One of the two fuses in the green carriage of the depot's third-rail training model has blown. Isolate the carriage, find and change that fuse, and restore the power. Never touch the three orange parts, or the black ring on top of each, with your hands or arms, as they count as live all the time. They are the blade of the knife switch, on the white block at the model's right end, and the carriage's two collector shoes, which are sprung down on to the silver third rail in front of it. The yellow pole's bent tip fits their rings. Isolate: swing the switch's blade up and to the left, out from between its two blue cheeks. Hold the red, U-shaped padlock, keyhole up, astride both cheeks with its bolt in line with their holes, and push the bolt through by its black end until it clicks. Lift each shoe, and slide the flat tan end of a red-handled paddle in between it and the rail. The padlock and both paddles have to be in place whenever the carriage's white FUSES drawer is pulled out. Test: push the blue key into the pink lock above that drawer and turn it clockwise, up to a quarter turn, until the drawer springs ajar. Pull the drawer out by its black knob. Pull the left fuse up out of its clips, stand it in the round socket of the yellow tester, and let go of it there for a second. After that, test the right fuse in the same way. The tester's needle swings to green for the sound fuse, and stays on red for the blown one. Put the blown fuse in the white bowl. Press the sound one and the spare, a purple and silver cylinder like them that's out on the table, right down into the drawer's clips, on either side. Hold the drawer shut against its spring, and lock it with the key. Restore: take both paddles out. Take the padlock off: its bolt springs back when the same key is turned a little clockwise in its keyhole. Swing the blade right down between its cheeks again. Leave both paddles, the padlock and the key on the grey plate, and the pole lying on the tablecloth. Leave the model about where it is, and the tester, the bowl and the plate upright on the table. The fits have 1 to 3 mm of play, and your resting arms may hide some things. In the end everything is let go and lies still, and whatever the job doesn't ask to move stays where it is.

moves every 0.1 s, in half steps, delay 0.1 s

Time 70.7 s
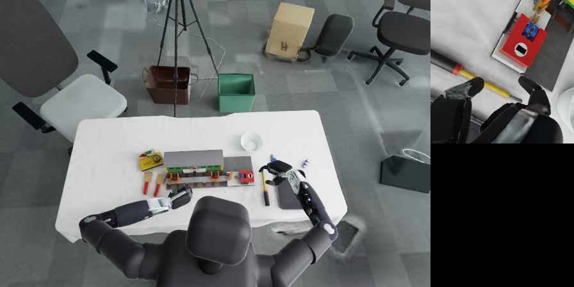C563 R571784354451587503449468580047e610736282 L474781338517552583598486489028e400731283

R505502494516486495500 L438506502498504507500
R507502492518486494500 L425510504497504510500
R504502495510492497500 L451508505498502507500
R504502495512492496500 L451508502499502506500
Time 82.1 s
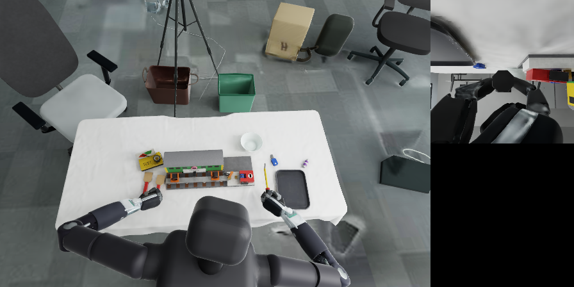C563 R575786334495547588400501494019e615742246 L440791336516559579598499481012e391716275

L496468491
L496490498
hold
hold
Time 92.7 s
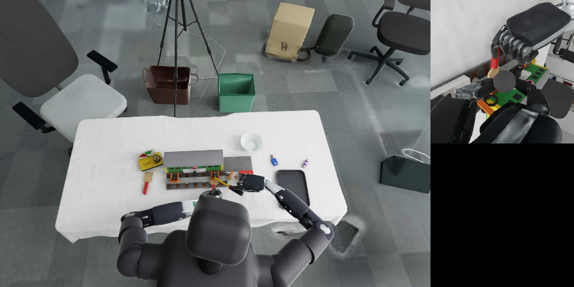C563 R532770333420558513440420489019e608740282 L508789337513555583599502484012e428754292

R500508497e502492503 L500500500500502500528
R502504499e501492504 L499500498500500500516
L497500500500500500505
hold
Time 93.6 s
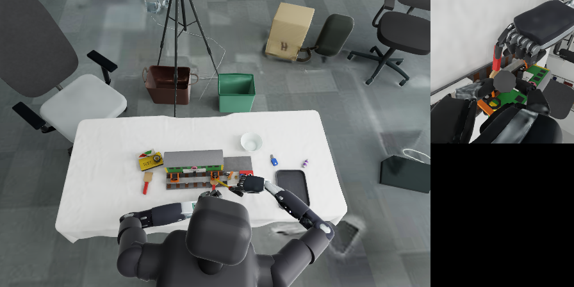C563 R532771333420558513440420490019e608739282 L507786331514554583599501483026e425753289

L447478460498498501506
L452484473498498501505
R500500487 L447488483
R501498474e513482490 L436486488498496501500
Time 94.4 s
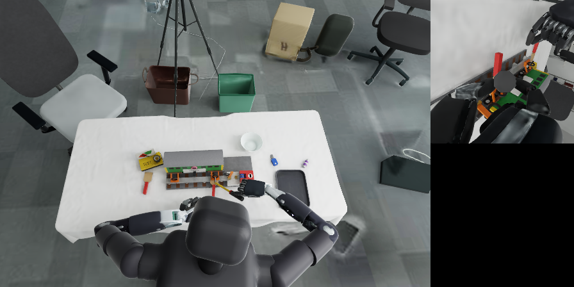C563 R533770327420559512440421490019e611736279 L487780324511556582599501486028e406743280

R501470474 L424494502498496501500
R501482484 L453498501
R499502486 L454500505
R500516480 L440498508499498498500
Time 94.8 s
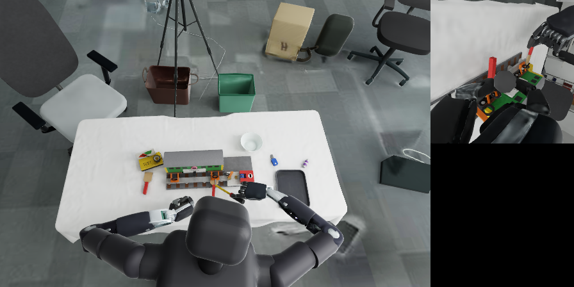C563 R533767324420559513440421490019e613733277 L476779324510556582599501487028e399736276

R501520474 L423500511498494501500
R500510483 L454502505
R498502494 L453504508
L438506512498498501500
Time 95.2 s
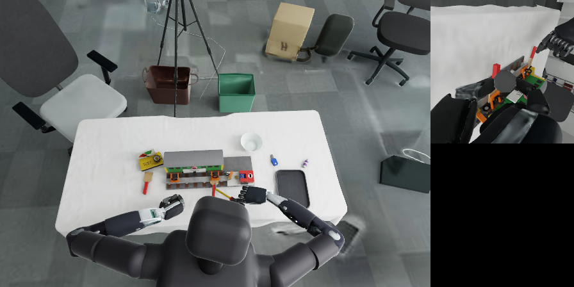C563 R533770320420559512440421490019e614734275 L465778326509557582599500489028e394727272

L422508516498494504500
L454506509
L456508511
L440512518499498498500
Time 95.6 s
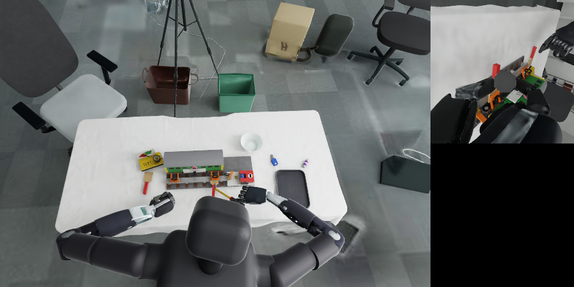C563 R533770320420559513440421490019e614734275 L454780329508557581600500491028e391719269

L426514521
L454508512
L456510515500496503500
L444516522498496501500
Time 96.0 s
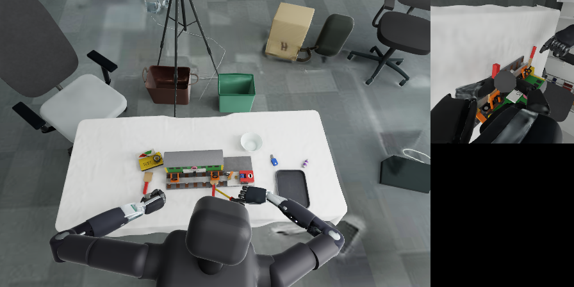C563 R533770320420559513440421490019e614734275 L443782332507558581600500492028e390715268

L437516526
L459510516498496501500
L468510514
L468510514
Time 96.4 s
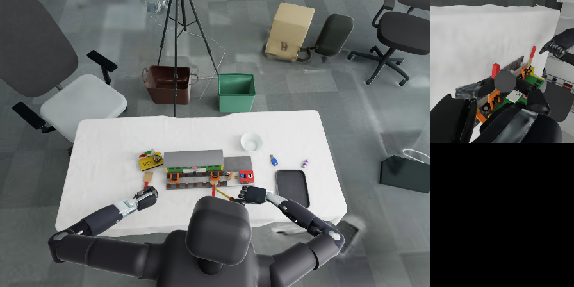C563 R533770320420559513440421490019e614734275 L433785336505559581600500494028e389713268

L469510516
L477508513
L483506510
L487504510500498500500
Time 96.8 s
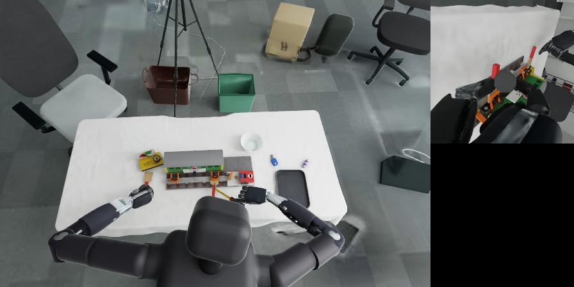C563 R533770320420559513440421490019e614734275 L428786338504559580600501495028e389714268

L489502508
L490502507
L490502507
L490502507
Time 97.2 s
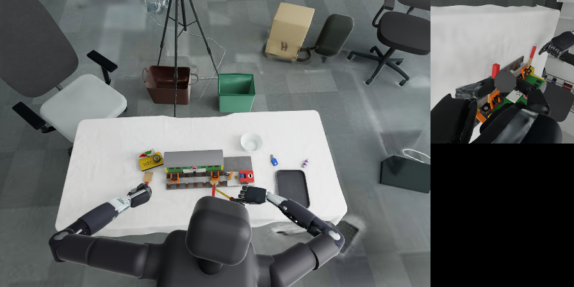C563 R533770320420559513440421490019e614734275 L426787339503559580600501495028e390714268

L490502507
L495502504
hold
hold
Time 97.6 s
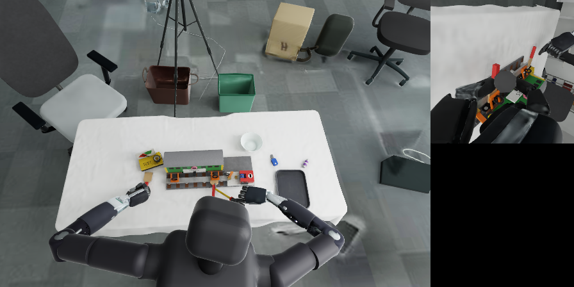C563 R533770320420559513440421490019e614734275 L424788340503559580600501495028e390715268

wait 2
L500516503
L500534503
L502534499
L503526498
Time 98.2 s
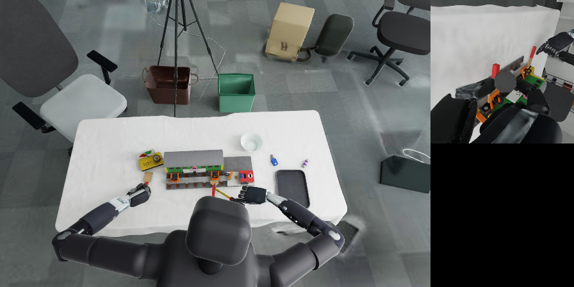C563 R533770320420559513440421490019e614734275 L424792340503559581600501496028e390718268

L502522499
L502524499
L502514499499500498467
L503504500499500498467
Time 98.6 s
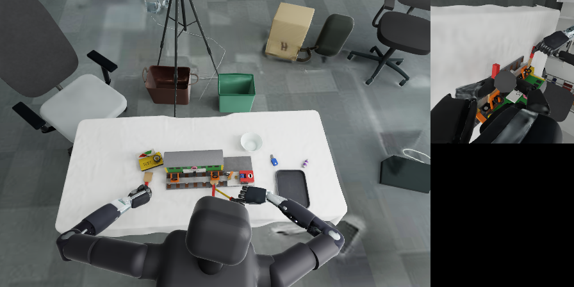C563 R533770320420559513440421490019e614734275 L424796340503559581600500496013e391721269

L500500500500500500493
L500500500500500500493
L500502500500500500493
L501478492
L501456484
L496446481
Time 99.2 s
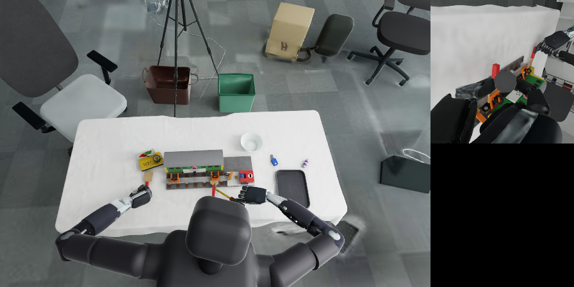C563 R533770320420559513440421490019e614734275 L425792339504559581600499496013e391718268

L494446479
L495470486
L495492496
hold
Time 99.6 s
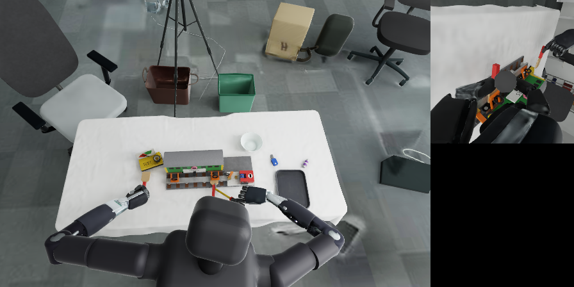C563 R533770320420559513440421490019e613734275 L424785337504559581600500495013e389711266

hold
R476496488 L522494483
R450492477 L546488465503498500494
R439490469 L558488454
R463494481 L535494471
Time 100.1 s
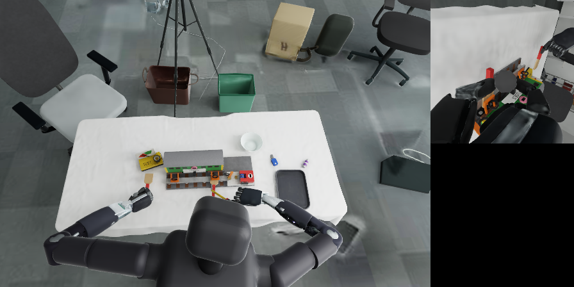C563 R526769318420559513440421490019e612736276 L430783333503558582600500497013e389710265

R462496486 L534498472500500500494
R446498485 L548500464503498500494
R434494480 L561500454
R460496487 L538500471
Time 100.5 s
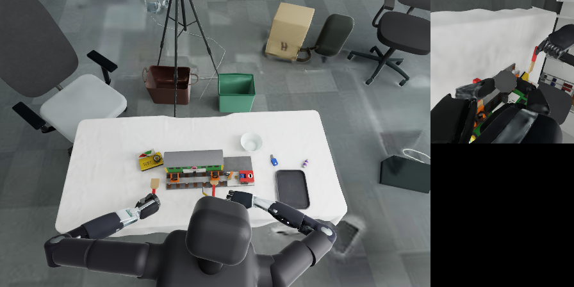C563 R515768314420559513440421490019e608740280 L441782325502556583600500498013e389712264

R458500494 L538506471502500499494
R444504499 L549510463
R434504500 L561512454502500499494
R460504500 L538506471
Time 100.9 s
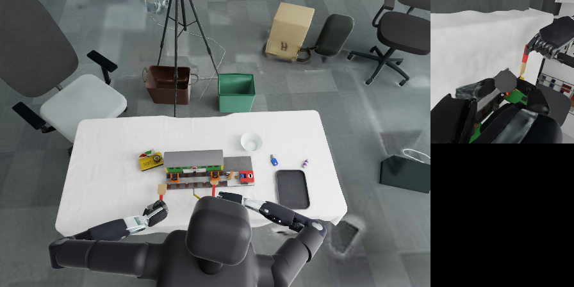C563 R506768313420559513440421490019e603745284 L449783319501555584600501498013e390717263

R460508507e466528515 L539512473
R448514517e454536522 L549518465503500500494
R441512515 L555518461
R460508510 L539512473
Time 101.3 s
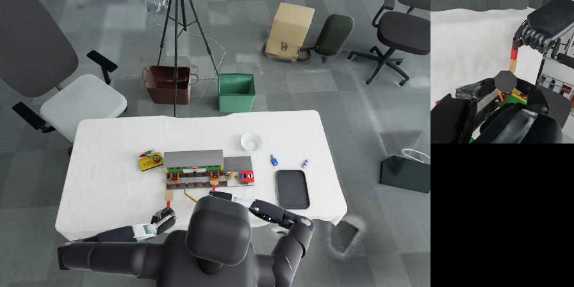C563 R495769315420558512440420490019e595751289 L457786313501554584600502498013e392724262

R468510511 L517504490e504508519
R472512516 L506500498e501494527
R474512515
R478510511
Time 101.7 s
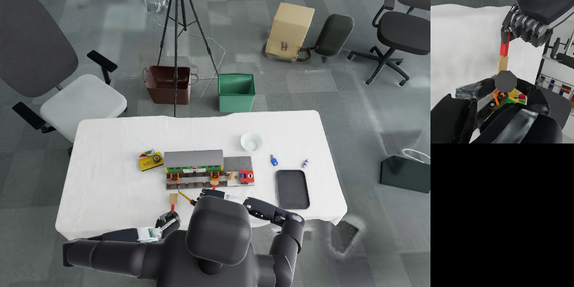C563 R489771317420558512441420490019e589754292 L461787310501554584600500498013e393727264

R483508508
R486506508
R489506508 Le499492521
R490506507 Le499490526
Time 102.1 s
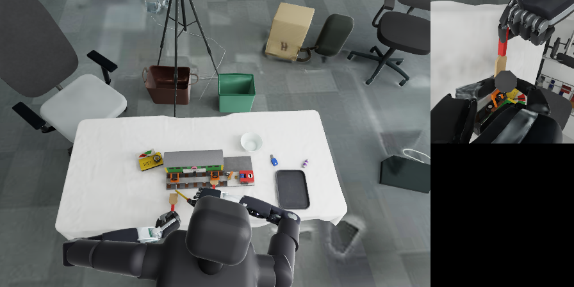C563 R485772319420558512441420490019e585755294 L461788310501554584600500499013e393727265

R491506504
R491506504
R492506506
R496506505
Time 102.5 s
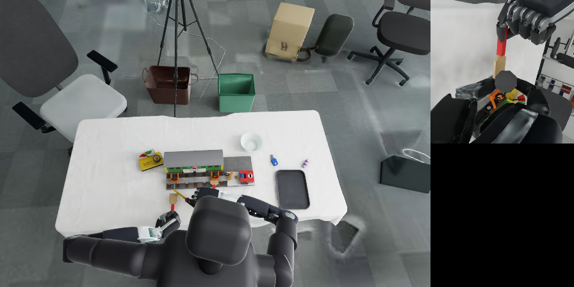C563 R483773320420558512441420490019e583756295 L461787310501554584600501498013e393726267

R498504501 Le501494514
Le500496513
hold
hold
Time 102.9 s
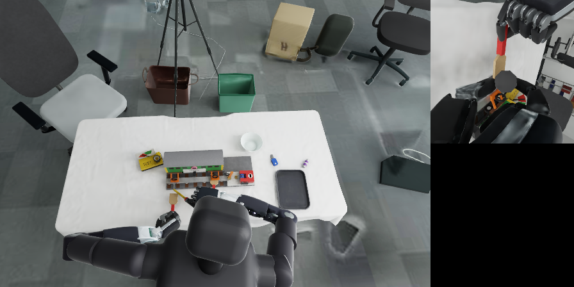C563 R483773320420558512440420490019e582756295 L461787310502554584600500498013e393726268

hold
R501500514
R499500528
R498498534
R499496531
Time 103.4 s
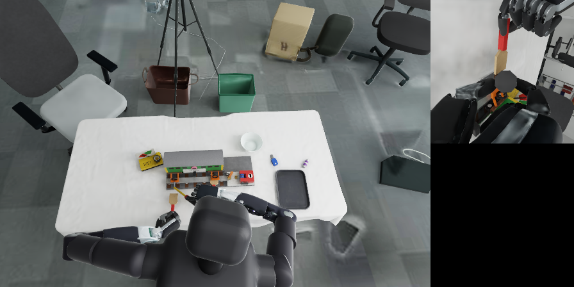C563 R482773324420559513440421490019e581755296 L461787310502554584600501498013e393725269

R497494530 L499500516
R497494530 L499502528e504498525
R499488521 L501500534e505498526
R500484510 L500498530
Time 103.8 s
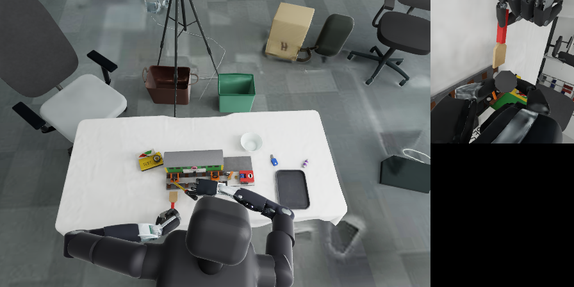C563 R482772329420559513440421490019e579754299 L461788314501554584600500498013e393725271

R499484506 L500498523
R500490503 L501500514
R501490502 L501500512
R501490502 L501500512
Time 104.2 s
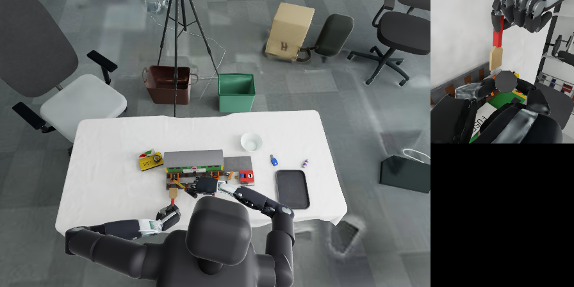C563 R482770331420559513440421490019e579753300 L460788318501554584600501498013e393725273

R501490504 L502498513
R501490504 L502500513
R501490504 L502500513
R501490504 L502500513
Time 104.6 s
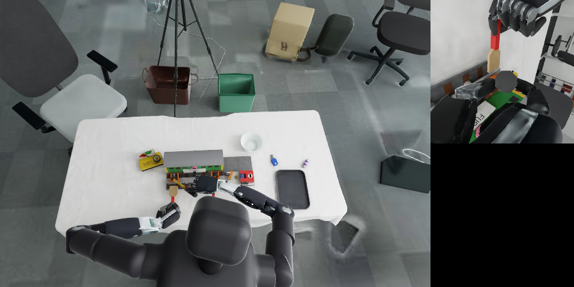C563 R482769331420559513440421490019e579752300 L460788320501554584600501498013e394725274

R501494502 L503498508
L502498503
hold
hold
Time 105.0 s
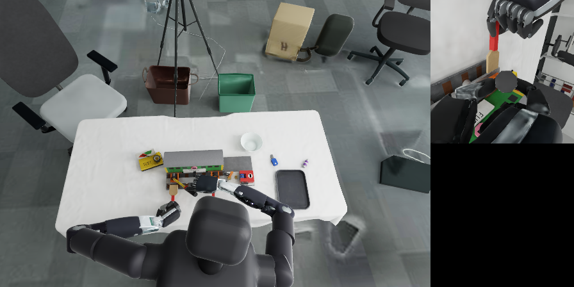C563 R482768332420559513440421490019e579752300 L460788321501554584600501498013e394725274

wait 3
L501500504
L502500509
L501500512
L502500509
L499502508
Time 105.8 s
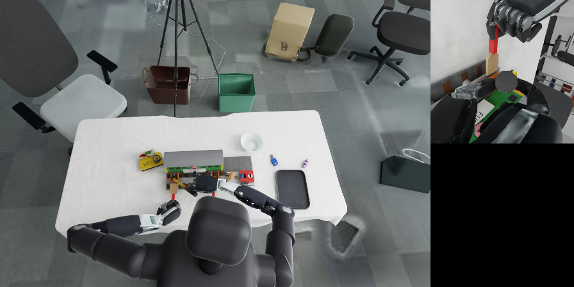C563 R482768332420559513440421490019e579752300 L461788323501554584600501498013e394726275

L498502511
L498502511
L500500507
L500500507
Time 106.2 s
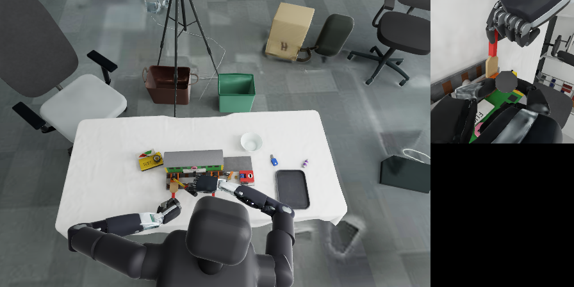C563 R482768332420559513440421490019e579752300 L461788325501554584600501498013e395726276

L500500510
L500502513
L500502510
L499500508
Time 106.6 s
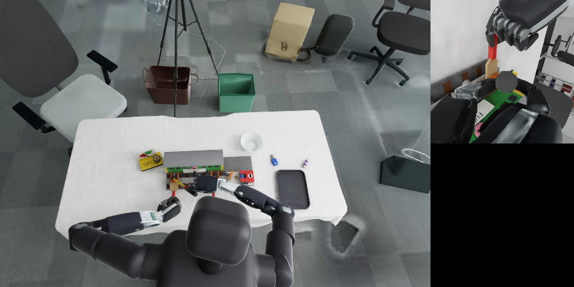C563 R482768332420559513440421490019e579752300 L461788327501554584600501498013e395726277

L500500510
L500500513
L500500510
L500500510
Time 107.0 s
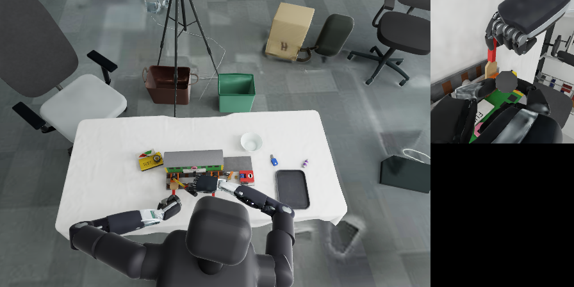C563 R482768332420559513440421490019e579752300 L460789329501554584600501498013e395727277

L498500511
L500500513
L500500510
L500500510
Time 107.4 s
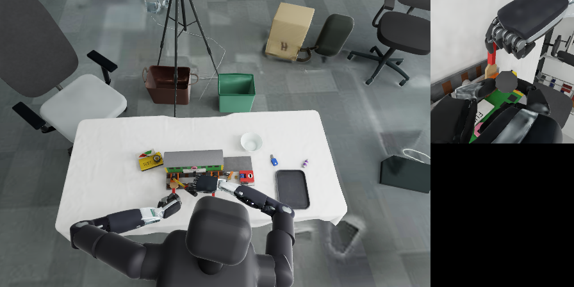C563 R482768332420559513440421490019e579752300 L460789331501554584600501498013e396727278

L500500510
L500500513
L500500510
hold
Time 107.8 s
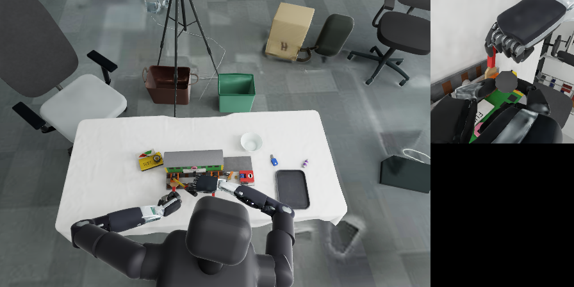C563 R482768332420559513440421490019e579752300 L460789333501554584600501498013e396727279

hold
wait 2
R500508497
R500516493
R500520490
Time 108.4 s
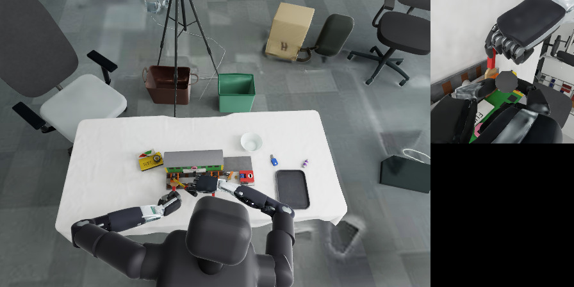C563 R482769331420559512440420490019e579752300 L460789333501554584600501498013e396727279

R500522493
R499514496 L500500500500498500528
R500506500 L500500500500498500528
L500500500500500500516
